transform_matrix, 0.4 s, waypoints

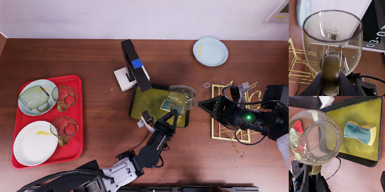R 297 -215 201, 39 65 -66, -13 -67 -73, 95. L 289 -105 174, 84 -54 3, 7 16 99, 17. Camera 149 -1 707, 36 1 -93, 2 -100 0
right matrix: 0.913 -0.127 0.389 0.297 -0.368 -0.669 0.646 -0.215 0.178 -0.732 -0.657 0.201; gripper: 0.095
left matrix: 0.540 0.069 0.839 0.289 0.824 0.157 -0.544 -0.105 -0.170 0.985 0.028 0.174; gripper: 0.017

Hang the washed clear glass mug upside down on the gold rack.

right matrix: 0.809 -0.356 0.467 0.291 -0.587 -0.486 0.647 -0.200 -0.004 -0.798 -0.603 0.199; gripper: 0.096
left matrix: 0.446 0.154 0.882 0.290 0.826 0.310 -0.472 -0.110 -0.346 0.938 0.011 0.166; gripper: 0.000
